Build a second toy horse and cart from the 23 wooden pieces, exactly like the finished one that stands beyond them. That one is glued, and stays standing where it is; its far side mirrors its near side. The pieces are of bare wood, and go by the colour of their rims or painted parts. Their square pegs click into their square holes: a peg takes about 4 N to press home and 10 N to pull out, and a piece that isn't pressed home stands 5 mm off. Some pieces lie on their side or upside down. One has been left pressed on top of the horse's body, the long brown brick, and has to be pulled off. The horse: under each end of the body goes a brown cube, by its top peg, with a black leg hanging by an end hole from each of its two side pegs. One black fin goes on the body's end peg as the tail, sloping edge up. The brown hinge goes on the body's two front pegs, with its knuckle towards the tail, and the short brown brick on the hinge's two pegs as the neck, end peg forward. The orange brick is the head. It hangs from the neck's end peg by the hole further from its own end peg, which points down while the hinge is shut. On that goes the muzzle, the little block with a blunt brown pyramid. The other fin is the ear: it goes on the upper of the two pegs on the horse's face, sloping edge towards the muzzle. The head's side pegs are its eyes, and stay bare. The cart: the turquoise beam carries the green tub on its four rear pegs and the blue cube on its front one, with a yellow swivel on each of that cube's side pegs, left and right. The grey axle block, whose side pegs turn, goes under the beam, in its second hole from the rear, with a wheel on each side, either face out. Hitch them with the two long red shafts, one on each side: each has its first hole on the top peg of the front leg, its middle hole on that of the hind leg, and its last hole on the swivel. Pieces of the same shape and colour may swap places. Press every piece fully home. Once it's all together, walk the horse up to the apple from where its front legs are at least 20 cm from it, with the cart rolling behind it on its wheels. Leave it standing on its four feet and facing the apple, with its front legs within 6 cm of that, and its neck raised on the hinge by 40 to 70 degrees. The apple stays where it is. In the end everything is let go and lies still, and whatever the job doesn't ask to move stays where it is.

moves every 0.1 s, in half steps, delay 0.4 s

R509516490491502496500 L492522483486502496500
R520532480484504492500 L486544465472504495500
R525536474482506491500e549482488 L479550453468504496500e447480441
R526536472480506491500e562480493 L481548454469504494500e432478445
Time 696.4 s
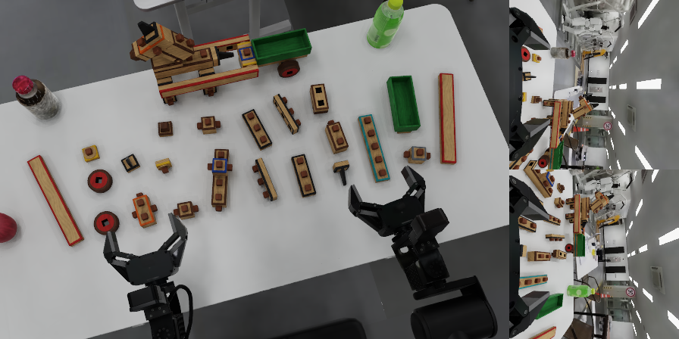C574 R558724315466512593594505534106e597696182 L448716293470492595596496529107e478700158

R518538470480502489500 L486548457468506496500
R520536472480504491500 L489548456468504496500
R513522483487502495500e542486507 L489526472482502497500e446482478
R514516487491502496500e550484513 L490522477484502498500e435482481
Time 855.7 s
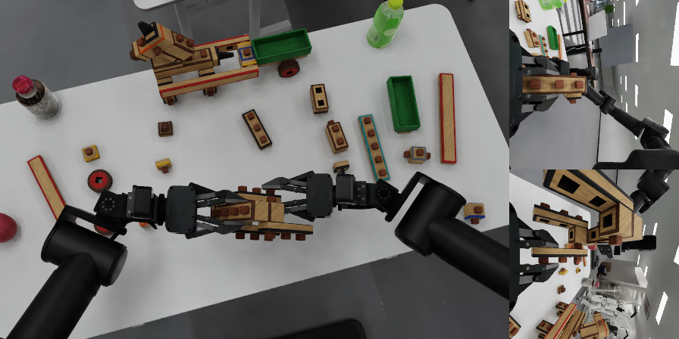C574 R505726300402519505503489599027e616684244 L497705289600504497496509401032e422673216

R501502490
R501504482
R499504479
R498506475
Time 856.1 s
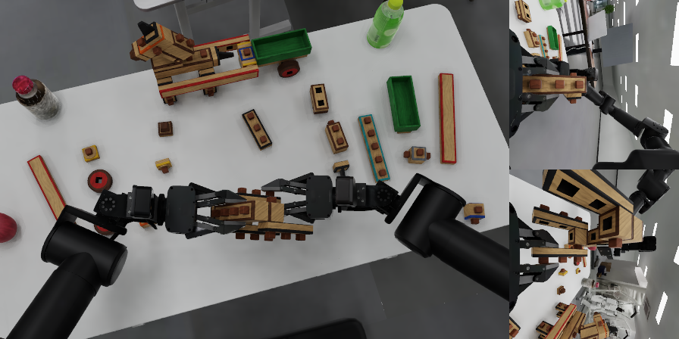C574 R505726300402519505503489599027e616684243 L498705289600504497496509401032e422673216

R496508474498496501490
R495508478497492505490
R497506481494496498490
R499504481494502492490 L497498503
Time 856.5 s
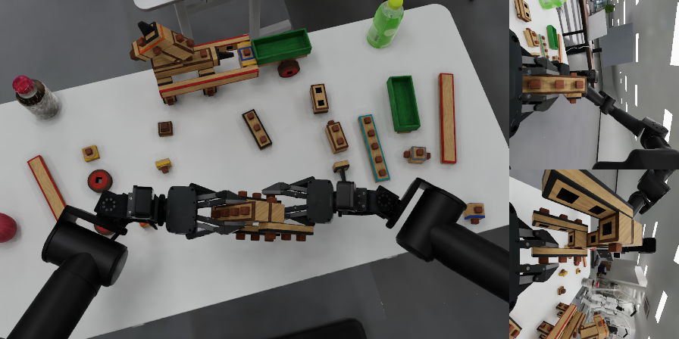C574 R505726298402519506504488599027e617684243 L498705288600504496496509401032e422673216

R498502483501500496490 L499496504
R495504486507498504490 L499496502
R495502495 L499496504
R494502498498496499490 L499498504
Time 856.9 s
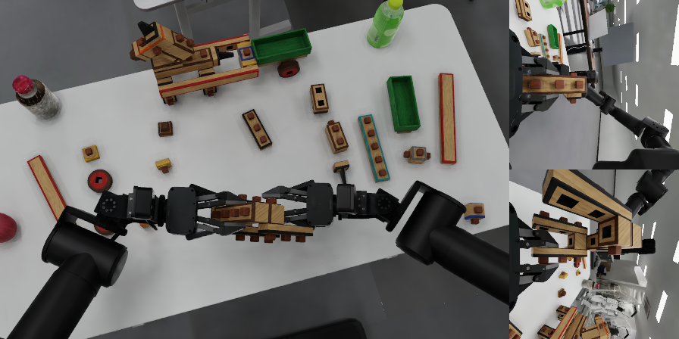C574 R505727296402519506504490599027e618684242 L498705288600505496496509400032e422673216

R497500503 L499498504
R498498508
R499498510
R500498515
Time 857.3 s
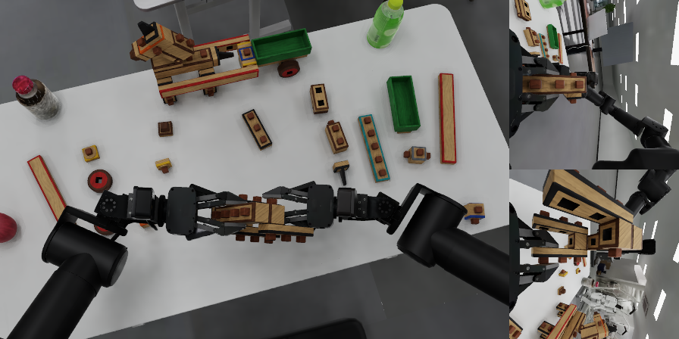C574 R505726297402519507505488599027e618684242 L498705288600504496496509401031e422673216

R501498511
R502500509
R502500507 L501502496
R502500507 L501502496
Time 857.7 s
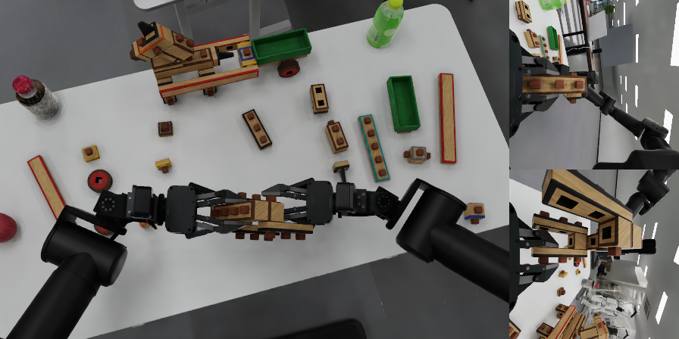C574 R505726298402519505503489599027e617684243 L497705289600504497497509401031e422672216

R502500507 L501502496
R502500507
R500500506
R500500506
R501500504
R501500504
R501500504
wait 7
R501500502500500500519 L500500500
R500500500500500500519
R513498497500500500516
R521494491500498500505
R532494490 L495500505502496501490
R532492488 L488500505505494503490
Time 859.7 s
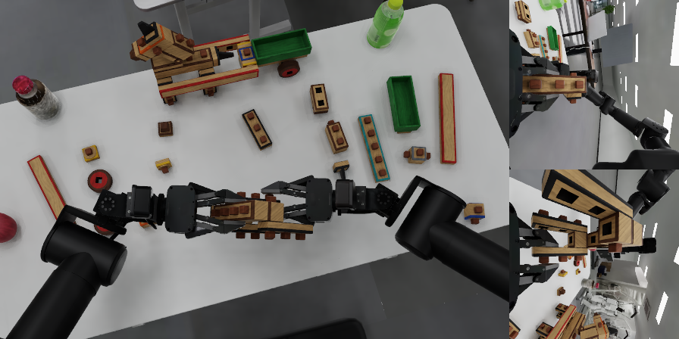C574 R505726299402519506504489599040e618684243 L497705289600504496496510401031e422672216

R535492486 L463500509516488510490
R537492487498500499500 L440498515525480517490
R522502495495506497505 L431496519527476517490
R507514504493512494505 L435494518527478517490
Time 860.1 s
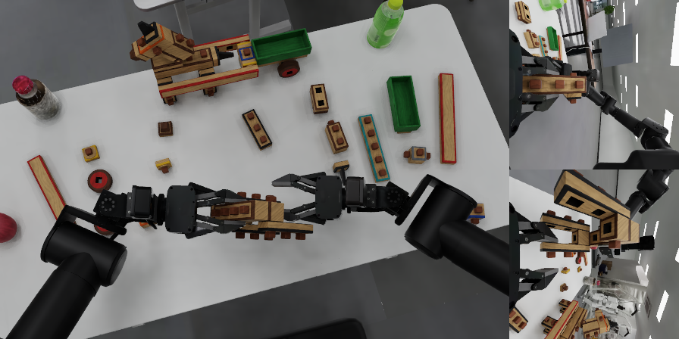C574 R511725300402520507504489599045e621682242 L497705289600505498497511401031e421672215

R495514505493514494500 L447498519527478517490
R492514506493514494500 L455500521528478518490
R488514505491514496500 L465504522529480516490
R486516507491514496500 L469506523527478515490
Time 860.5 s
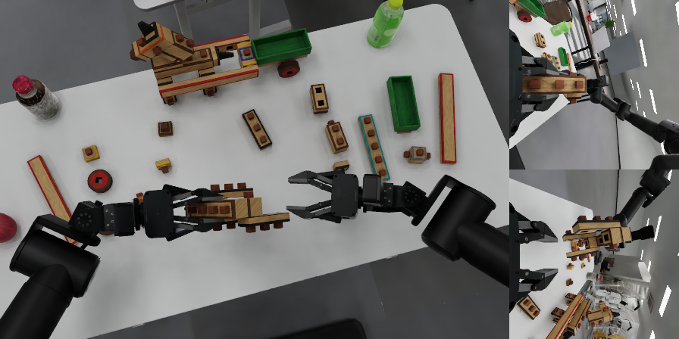C574 R517726302404523513511491599049e625679241 L485706292597517515509529405031e415668210

R484514506493512494500 L477510525527478517490
R484512506493514494500 L479510526527478517490
R483510508493514496500 L485510527527478517490
R481510508491512496500 L487512528527478517490
